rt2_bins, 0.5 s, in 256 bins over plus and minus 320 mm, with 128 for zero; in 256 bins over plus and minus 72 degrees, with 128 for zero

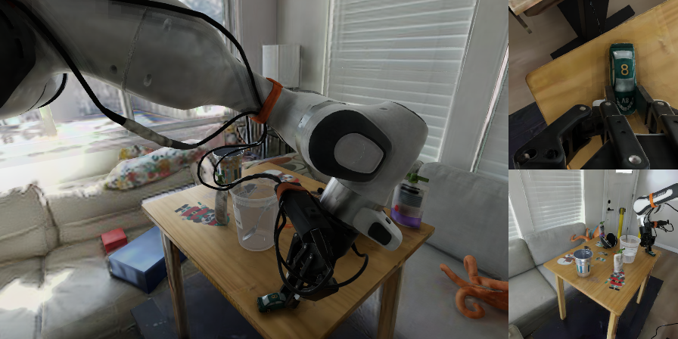R 433 -221 18, -40 26 -88, 54 84 0, 26. Camera 132 -453 413, 64 67 -39, 72 -70 -2

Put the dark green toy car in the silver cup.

0 130 126 146 126 125 133 255
